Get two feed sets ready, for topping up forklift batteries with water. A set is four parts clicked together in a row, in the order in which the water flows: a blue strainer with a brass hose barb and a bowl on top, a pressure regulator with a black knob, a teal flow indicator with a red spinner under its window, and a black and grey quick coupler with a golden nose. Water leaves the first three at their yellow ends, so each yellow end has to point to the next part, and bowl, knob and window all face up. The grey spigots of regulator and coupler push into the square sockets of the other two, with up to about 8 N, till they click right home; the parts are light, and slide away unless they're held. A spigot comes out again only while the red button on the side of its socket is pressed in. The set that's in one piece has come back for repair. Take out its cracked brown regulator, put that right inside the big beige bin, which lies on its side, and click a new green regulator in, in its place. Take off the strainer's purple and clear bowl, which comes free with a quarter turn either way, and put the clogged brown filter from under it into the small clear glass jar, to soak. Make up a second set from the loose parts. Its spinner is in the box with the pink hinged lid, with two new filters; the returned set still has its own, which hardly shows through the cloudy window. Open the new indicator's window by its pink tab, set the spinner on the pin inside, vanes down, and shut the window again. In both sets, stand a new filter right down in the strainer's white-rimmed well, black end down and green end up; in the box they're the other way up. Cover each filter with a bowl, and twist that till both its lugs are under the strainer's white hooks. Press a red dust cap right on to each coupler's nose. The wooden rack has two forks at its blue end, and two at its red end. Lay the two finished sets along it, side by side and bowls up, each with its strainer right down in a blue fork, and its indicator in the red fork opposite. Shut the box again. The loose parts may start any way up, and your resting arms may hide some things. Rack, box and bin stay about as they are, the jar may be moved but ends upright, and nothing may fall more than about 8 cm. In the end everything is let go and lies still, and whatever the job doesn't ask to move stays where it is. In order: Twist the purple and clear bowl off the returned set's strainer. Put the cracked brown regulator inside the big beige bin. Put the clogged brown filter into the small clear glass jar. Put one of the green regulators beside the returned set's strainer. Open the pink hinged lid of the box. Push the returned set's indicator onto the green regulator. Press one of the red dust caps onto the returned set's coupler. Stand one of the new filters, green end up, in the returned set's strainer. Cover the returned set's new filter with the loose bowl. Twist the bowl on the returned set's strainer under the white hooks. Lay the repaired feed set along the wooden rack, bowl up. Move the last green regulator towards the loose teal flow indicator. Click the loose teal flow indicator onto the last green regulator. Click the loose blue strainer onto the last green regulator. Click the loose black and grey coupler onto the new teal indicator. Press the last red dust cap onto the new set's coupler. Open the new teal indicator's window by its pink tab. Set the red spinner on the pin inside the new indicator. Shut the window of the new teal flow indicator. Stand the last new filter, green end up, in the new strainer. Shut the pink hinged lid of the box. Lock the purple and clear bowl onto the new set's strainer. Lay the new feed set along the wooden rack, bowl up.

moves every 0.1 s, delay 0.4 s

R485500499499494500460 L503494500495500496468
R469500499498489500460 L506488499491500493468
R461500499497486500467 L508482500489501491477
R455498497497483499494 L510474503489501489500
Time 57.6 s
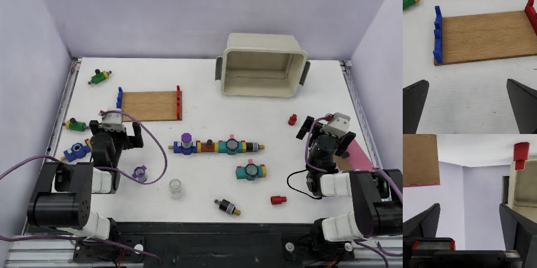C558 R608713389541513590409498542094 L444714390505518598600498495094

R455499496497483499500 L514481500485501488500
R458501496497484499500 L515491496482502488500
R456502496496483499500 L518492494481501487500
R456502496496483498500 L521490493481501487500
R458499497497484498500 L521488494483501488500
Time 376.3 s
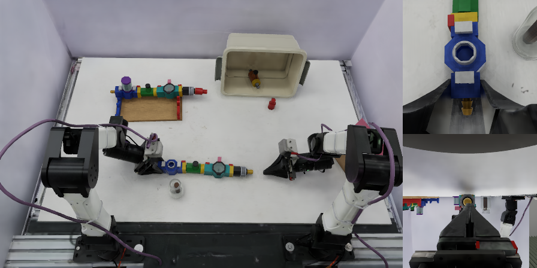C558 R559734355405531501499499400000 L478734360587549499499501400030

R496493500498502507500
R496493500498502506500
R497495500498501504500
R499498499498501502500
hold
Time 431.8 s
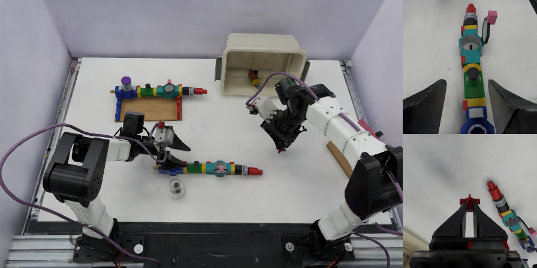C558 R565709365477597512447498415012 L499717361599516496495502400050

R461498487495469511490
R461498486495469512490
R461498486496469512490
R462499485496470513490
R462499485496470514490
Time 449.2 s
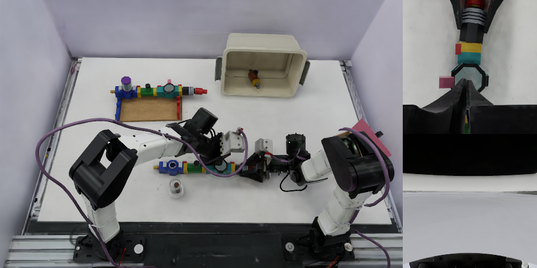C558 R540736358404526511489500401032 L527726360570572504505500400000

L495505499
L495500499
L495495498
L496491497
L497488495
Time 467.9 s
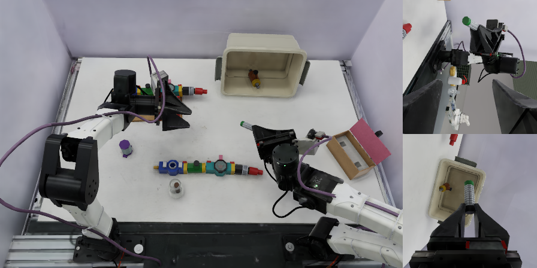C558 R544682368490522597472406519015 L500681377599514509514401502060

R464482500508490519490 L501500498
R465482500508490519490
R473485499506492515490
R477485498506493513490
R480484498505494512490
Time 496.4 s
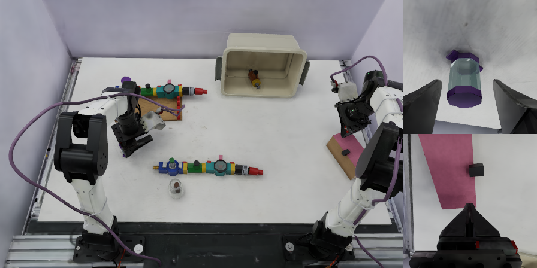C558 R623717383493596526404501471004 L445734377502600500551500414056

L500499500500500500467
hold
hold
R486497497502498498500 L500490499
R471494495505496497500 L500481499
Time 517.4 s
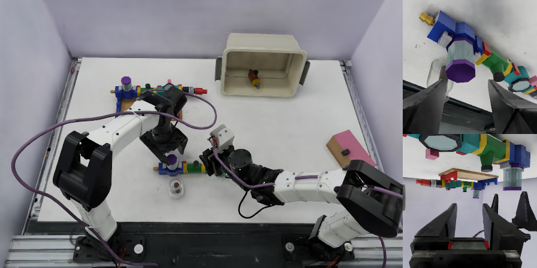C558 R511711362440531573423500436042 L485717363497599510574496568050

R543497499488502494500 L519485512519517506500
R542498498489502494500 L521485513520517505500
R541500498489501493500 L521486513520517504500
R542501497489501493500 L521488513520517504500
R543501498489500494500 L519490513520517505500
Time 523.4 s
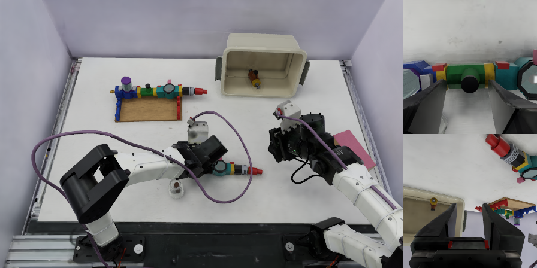C558 R562705365461563567414501449042 L503728363497576565600502502050

L502501501
hold
hold
hold
hold
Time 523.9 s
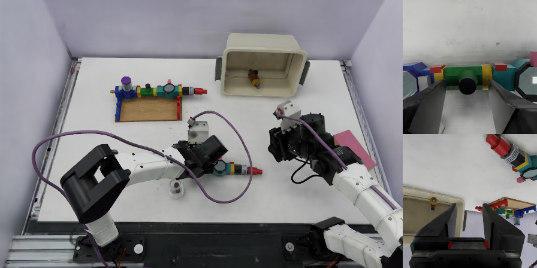C558 R562705366461563567414501449042 L504728364498576565600501502050

hold
hold
L499500500500499500460
L499500500500499500460
L499500500500499500463
L500500500500499500480
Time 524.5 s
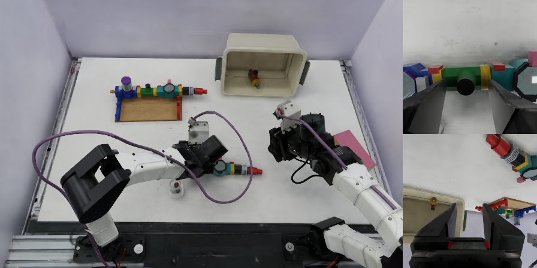C558 R562705366461563567414501449042 L505728364499576565600500501050

L499500500500499500480
L499500500500500500480
L499487505
L499474510
L500461516
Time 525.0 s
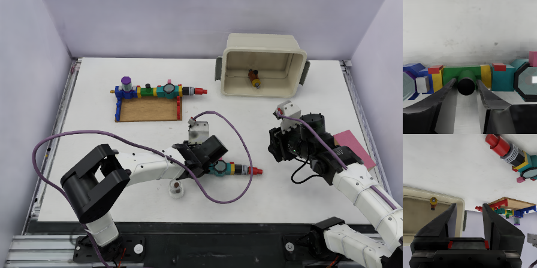C558 R562705366461563567414501449042 L505728364499576565600500501021

L501450523
L501442530503500499490
L500439533504500499490
L502450526505500498490
L503464518505501498490
L503478510504501499490
L502482507504501499490
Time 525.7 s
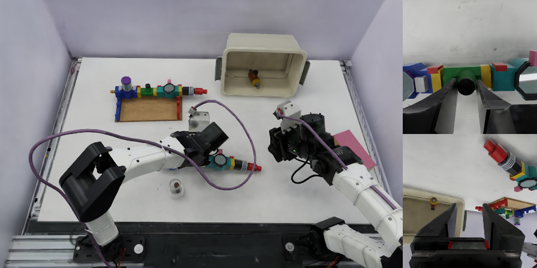C558 R562705366461563567414501449042 L504720368497578562600502501021

L504480510505500497490
L507478511506500496490
L507478512506500495490
L506480511506499495490
L503486508504499497490
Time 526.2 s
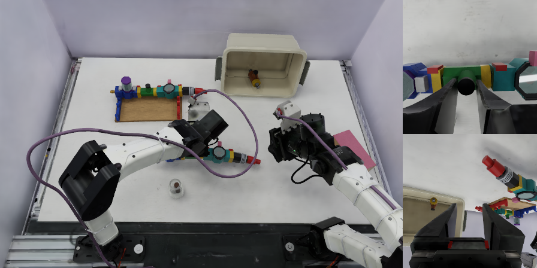C558 R562705365461563567414501449042 L503714371496579561600505501021

L501490505503499498490
L501491504503499498490
L500493502503499498490
L500495502
L500496502
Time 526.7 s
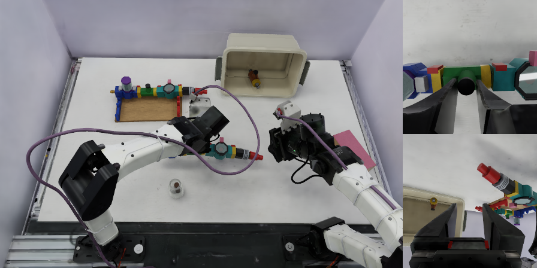C558 R562705365461563567414501449042 L505711373498577563600502500021

hold
L499502501
L498502500
L498503500
L498503499
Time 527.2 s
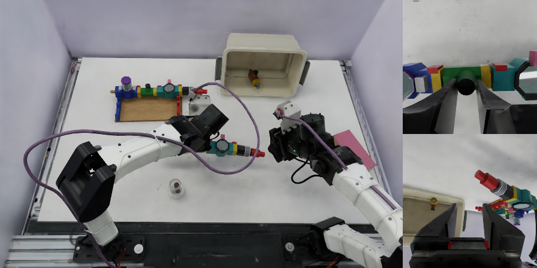C558 R562705365461563567414501449042 L505708373500576565600500500021

L499503499
L498503498
L498503498
L499503498
L499503498
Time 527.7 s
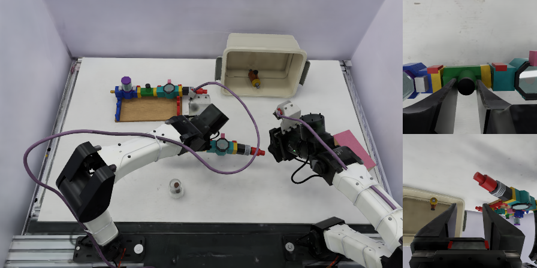C558 R562705365461563567414501449042 L505708374499575566600500501021

L499503498
L499503499
L499502499
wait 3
L491494510
L481488519
L474482527
L473480531
L477479531500505498490
L483479531500507497490
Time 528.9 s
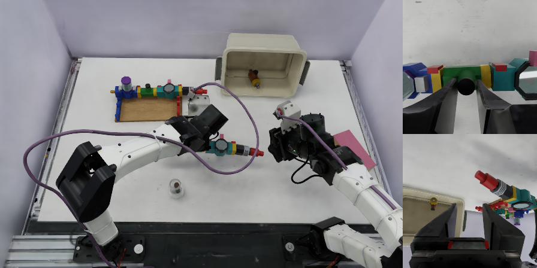C558 R562705365461563567414501449042 L502709375497576565600502503021

L484480533501507497490
L484482535502507496490
L485484536502507496490
L485488538501508496490
L485491540501508497490
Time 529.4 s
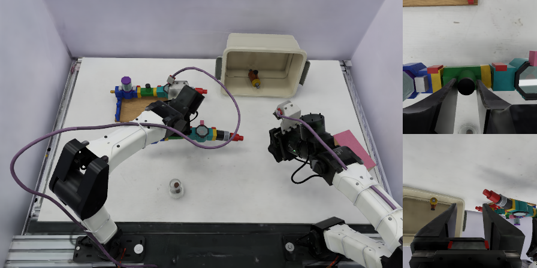C558 R562705365461563567414501449042 L486706386491577564600504508021

L487496541501508497490
L487501541500508497490
L486503541500508497490
L487501541501509497490
L487502542502508496490
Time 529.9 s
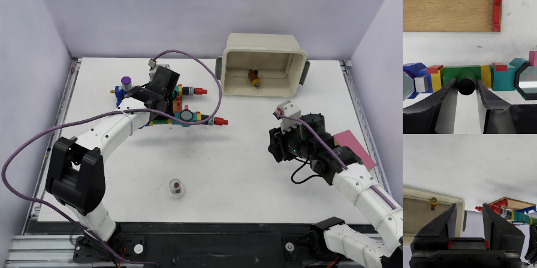C558 R562705365461563567414501449042 L474702397491575565599503510021

L489503540502508496490
L493504537502508496490
L497504533503509496490
L503501526503509496490
L508503522503508496490
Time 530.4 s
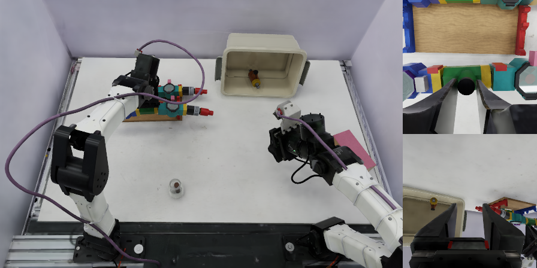C558 R562705365461563567414501449042 L462704408490577563599504510021

L510504521503508496490
L511505520504507495490
L510506519503507495490
L509507517503506496490
L508509516503506496490
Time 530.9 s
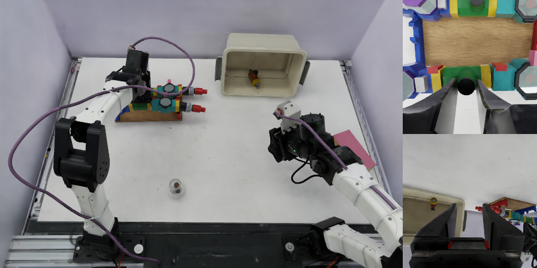C558 R562705365461563567414501449042 L457708414491577563599505509021

L509512514502506496490
L508513513501506496490
L508513510500506496490
L509513508500506497490
L510511507500506497490
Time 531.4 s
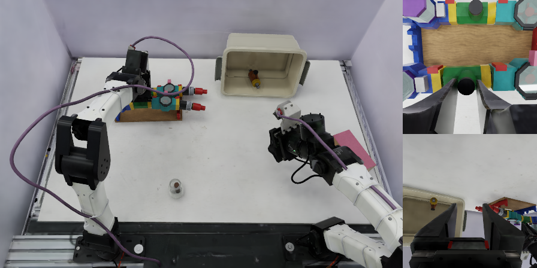C558 R562705365461563567414501449042 L456709417492576565600504508021

L510510507500506497490
L510509507500506497490
L510509506500506497490
L509508505499505497490
L507505503499504497490
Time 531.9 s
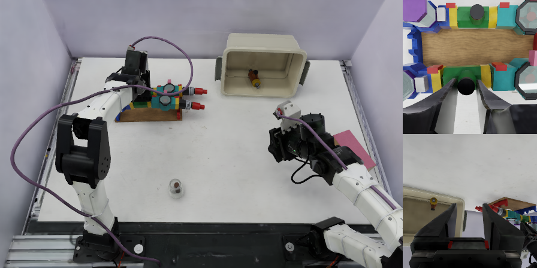C558 R562705365461563567414501449042 L456710418492575565600503508021

L505501502500502498490
L502497502
L501496502
L500496502
L499497501
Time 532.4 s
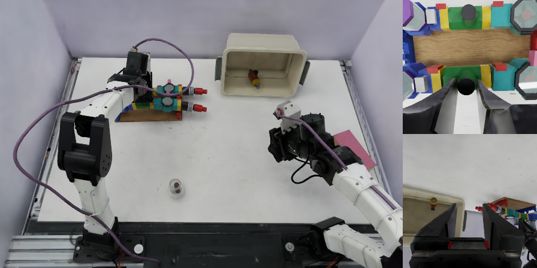C558 R562705365461563567414501449042 L458713419496576565600502504021

L499497501
L499497501
L499497501
L500497501
L500497501
L500497501
L500497501
L500497501
L500497500
L500497500
L500497501
L500497500
L500500502
L500503502
L500507502
L500510503
L500514503
L500518502
L499523500
L499528498
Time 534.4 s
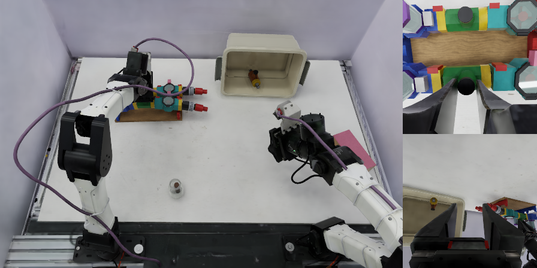C558 R562705365461563567414501449042 L458713420497575566600501503021

L498529495496500501490
L499530494496500501490
L499529493496500501490
L499527494497500500490
L499527494497500500490
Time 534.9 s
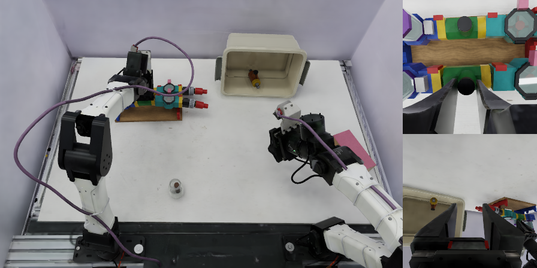C558 R562705365461563567414501449042 L458713422498573568600500503021

L499528494496500500490
L499528494496500501490
L499526493496500501490
L499524493496500501490
L499522493496500501490
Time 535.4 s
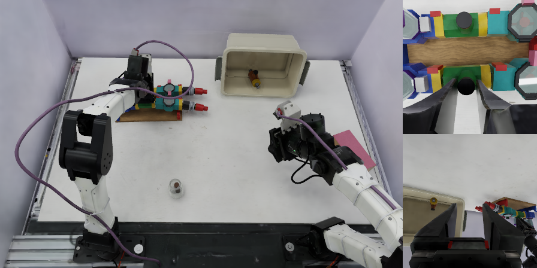C558 R562705365461563567414501449042 L458716422498573568600500504021

L499521493496500500490
L499521493496500500490
L500521493496500500490
L499519493496500501490
L499514495
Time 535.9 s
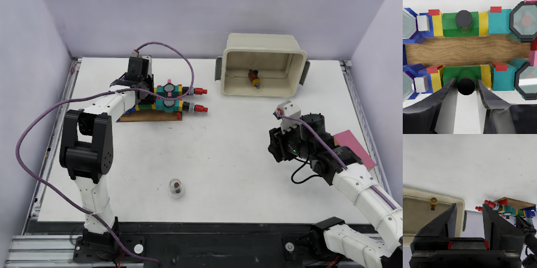C558 R562705365461563567414501449042 L458717422497574568600500504021

L499512494497500501490
L499511493496500501490
L499509494497500501490
L500507494497500501490
L500507494497501500490
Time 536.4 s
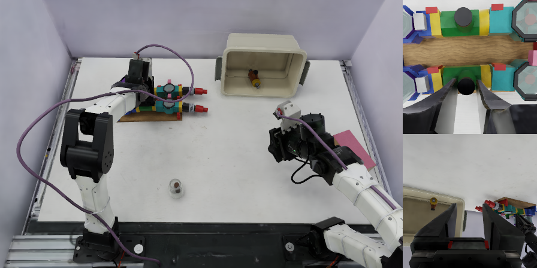C558 R562705365461563567414501449042 L458720422498574568600500504021

L500505495497501500490
L500505495
L499504496
L499504496
L499504496
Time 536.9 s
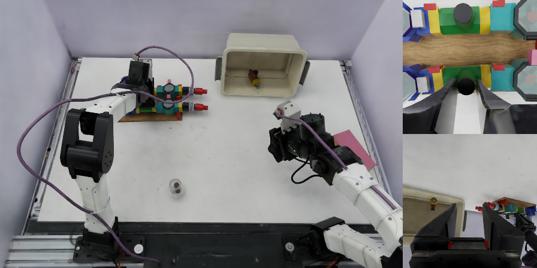C558 R562705365461563567414501449042 L458721421498574567600500504021

L499504496
L499504496
L499503496
L499503496
L499503496
L499503497
L499503497
L499503497498500501526
L499503497498500501526
L499503497498500501524
L500497503
L501494506504499500500
L501493507504499499500
L502493507504500499500
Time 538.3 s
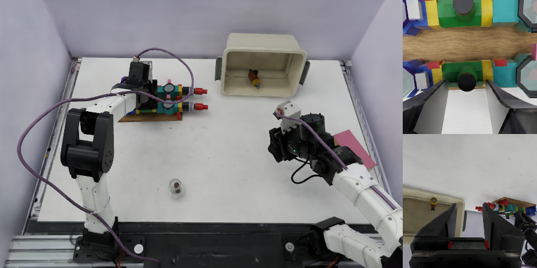C558 R562705365461563567414501449042 L458723419497577564600501503045

L502480506504500499500
L502467506504500499500
L501452500504500499500
L500438494504500499500
L498435480505500499500
L496436468505500499500
L497451473504500499500
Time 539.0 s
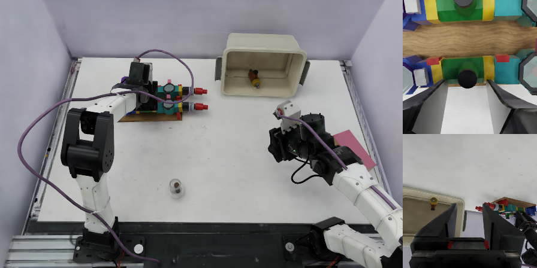C558 R562705365461563567414501449042 L458723418497578562600501503046

L498472479
L500491488
L500501491497500500500
L501500493
L501499494
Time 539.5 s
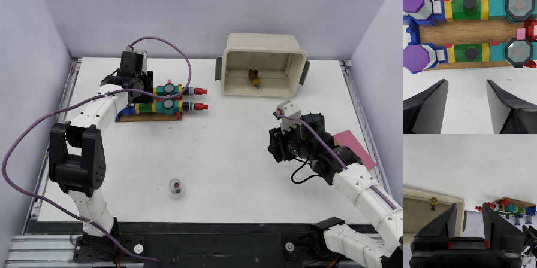C558 R562705365461563567414501449042 L457703413498574568600500503046

L501498495
L501497497
L501496498
L501495500
L500494500
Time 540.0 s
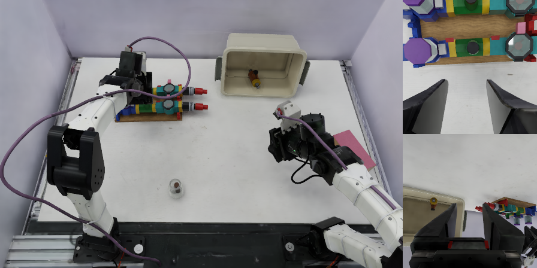C558 R562705365461563567414501449042 L457704411497576565600501503046

L500494501
L500495501
L501497501
hold
hold
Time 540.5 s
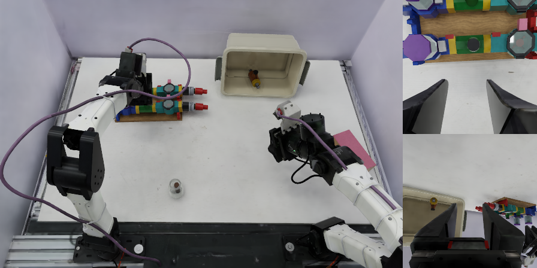C558 R562705365461563567414501449042 L456705410497576565600501503046

hold
hold
hold
hold
hold
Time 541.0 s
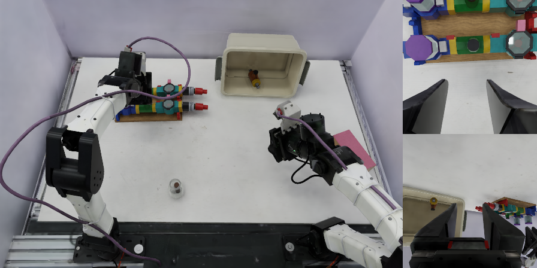C558 R562705365461563567414501449042 L456703410497576565600501503046

hold
hold
hold
hold
hold
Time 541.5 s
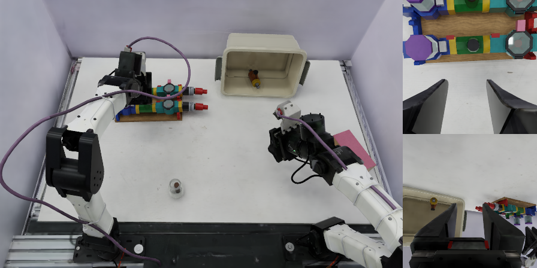C558 R562705365461563567414501449042 L456703410497576565600501503046

hold
hold
hold
hold
hold
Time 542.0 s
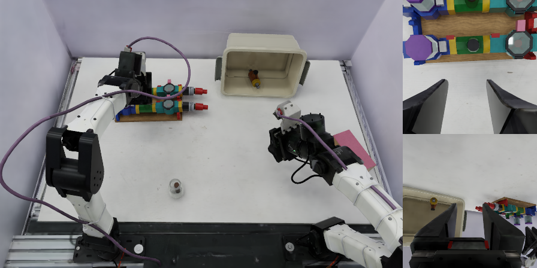C558 R562705365461563567414501449042 L456703410497576565600501503046

done
